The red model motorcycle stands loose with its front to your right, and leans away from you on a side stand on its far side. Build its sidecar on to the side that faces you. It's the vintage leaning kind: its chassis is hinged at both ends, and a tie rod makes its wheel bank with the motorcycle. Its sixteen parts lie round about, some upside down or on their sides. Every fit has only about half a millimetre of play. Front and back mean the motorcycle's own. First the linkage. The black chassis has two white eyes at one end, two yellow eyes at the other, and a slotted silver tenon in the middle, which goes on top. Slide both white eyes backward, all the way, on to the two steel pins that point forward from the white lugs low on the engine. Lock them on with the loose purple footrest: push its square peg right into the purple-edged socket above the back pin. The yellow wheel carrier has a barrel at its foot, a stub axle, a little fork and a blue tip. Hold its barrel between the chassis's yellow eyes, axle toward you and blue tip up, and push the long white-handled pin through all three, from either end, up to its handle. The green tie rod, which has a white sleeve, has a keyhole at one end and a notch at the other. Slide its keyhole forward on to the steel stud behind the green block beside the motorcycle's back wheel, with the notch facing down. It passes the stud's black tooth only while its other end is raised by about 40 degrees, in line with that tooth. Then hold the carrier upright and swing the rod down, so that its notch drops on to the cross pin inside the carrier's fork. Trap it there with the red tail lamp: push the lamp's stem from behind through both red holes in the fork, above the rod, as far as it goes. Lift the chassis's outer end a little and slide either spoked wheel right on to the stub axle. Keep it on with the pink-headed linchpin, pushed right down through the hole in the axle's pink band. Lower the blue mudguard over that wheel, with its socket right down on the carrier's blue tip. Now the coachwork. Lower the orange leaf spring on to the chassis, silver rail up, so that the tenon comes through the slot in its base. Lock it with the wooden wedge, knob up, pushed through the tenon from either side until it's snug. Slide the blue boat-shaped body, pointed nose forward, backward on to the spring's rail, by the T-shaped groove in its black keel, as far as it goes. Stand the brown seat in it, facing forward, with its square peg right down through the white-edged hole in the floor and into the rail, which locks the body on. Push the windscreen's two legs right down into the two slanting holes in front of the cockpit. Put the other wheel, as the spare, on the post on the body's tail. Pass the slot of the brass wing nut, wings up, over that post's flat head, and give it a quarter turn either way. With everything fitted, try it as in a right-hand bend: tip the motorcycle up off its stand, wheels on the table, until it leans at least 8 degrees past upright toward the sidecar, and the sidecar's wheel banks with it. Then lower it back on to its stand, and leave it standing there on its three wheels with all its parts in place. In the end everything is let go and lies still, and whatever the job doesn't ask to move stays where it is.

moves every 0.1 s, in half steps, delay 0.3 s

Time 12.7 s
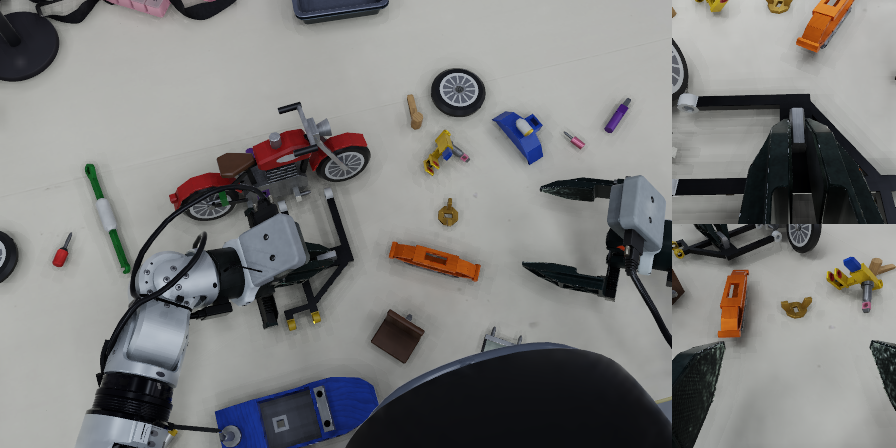C570 R553662307411537528530500595082e592635248 L502670300580551531532507406008e461640240

L498494508
L498496506
L496496505
L498494506
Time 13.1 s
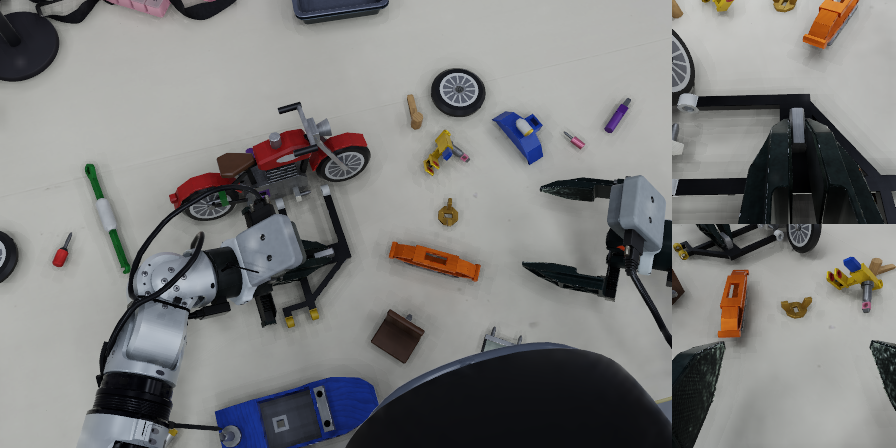C570 R553662307411537528530500595082e592635248 L502670301581549533533509406008e461640240

L499494504
L499496502
L499496502
hold
hold
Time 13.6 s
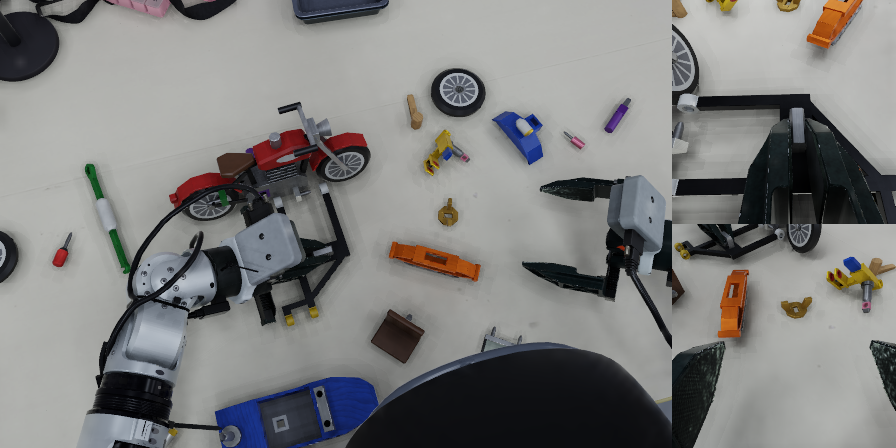C570 R553662307411537528530500595082e592635248 L501670301580549534533510406008e461640240

L498496499
L497496497
L497496497
L497498497
L497500497
L497500497
L497500497
